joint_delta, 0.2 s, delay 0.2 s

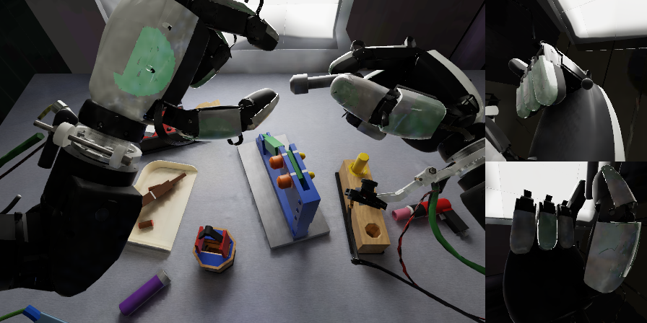R joints -48 -53 43 33 67 4, 403 -66 302, 13 62 77, -99 8 11, 10, tips 47 89 67, 47 54 69, 23 73 8, 36 71 -7, 49 71 -22. L joints 37 -56 40 -13 -81 66, 402 11 316, 14 -98 -15, 61 -4 80, 34, tips 27 -103 76, 27 -41 79, 18 -73 13, 35 -70 1, 50 -70 -13. Camera 166 30 500, 57 2 -82, -2 -100 -4

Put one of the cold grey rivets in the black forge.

R511479507512511525490t500500500i500500500 L500500500500500500506t500500500
